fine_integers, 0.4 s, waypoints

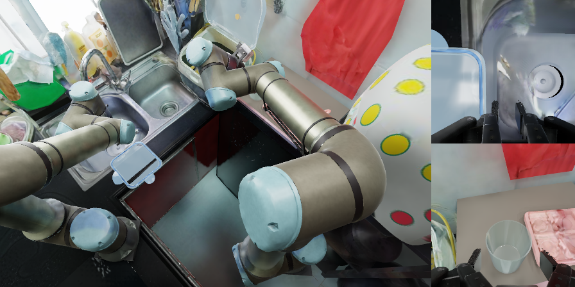R 541 -151 287, 38 -58 -72, -84 -54 0, 76. L 384 396 57, 0 0 -100, 66 75 0, 24. Camera -107 -45 970, 48 2 -88, 6 -100 1
54092,-15141,28685,23031,-12549,9356,7602,38365,39590,5666,-11156,-29333,10,2396

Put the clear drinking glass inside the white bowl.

56520,-18853,23915,23046,-12512,9237,8760,38329,39591,5653,-11178,-29319,8,2433
